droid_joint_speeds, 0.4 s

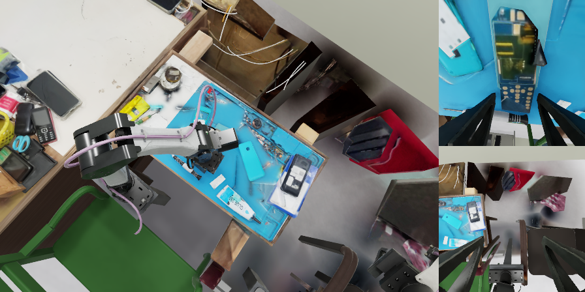R joints -13 74 91 -79 -7 -11, 276 -354 315, 48 1 -87, -1 -100 -1, 90. L joints -33 99 51 -43 0 -42, 224 165 21, 0 1 -100, 16 -99 -1, 64. Camera 112 7 963, 19 15 -97, 64 -77 0

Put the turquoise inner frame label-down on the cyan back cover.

[0.06, -0.02, -0.10, 0.03, -0.23, 0.23, 0.06, 0.05, -0.11, 0.10, -0.21, 0.01, 0.03, 0.27]
